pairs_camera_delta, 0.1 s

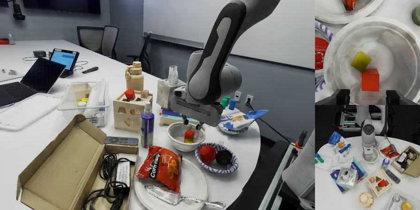R 139 78 694, -3 89 46, -77 -32 56, 43. Camera 459, 6 -89 -44

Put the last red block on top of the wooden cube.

position x=-2 y=+2 z=+4 rotation rx=-0.1 ry=-0.2 rz=-0.4
